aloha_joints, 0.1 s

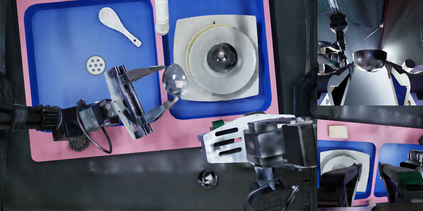R joints 8 -9 -3 0 89 -91, -52 -121 291, -4 20 -98, -17 96 20, 26. L joints -6 23 37 156 96 -165, 34 -21 263, 32 -76 57, 92 38 0, 53. Camera -2 0 859, -1 -1 -100, 0 -100 1
[-0.108, 0.401, 0.638, 2.722, 1.672, -2.885, 0.84, 0.148, -0.159, -0.049, 0.001, 1.551, -1.595, 0.42]

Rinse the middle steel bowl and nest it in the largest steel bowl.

[-0.082, 0.397, 0.653, 2.730, 1.694, -2.901, 0.75, 0.148, -0.159, -0.049, 0.001, 1.551, -1.595, 0.44]
